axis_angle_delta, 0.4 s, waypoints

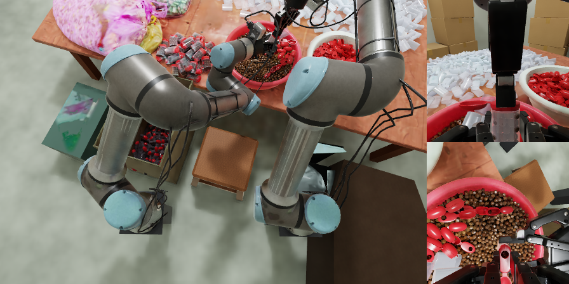R 677 -208 228, -27 29 -92, -58 71 39, 17. L 666 -195 198, 58 -69 -43, -77 -64 0, 37. Camera -27 38 999, 31 0 -95, 2 -100 1

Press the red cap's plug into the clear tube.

right position: -0.2 0.3 -0.6; rotation: 0.29 0.95 0.04 0.2; gripper: 0.0
left position: 0.0 0.0 0.0; rotation: -0.48 -0.86 0.14 0.2; gripper: 0.0
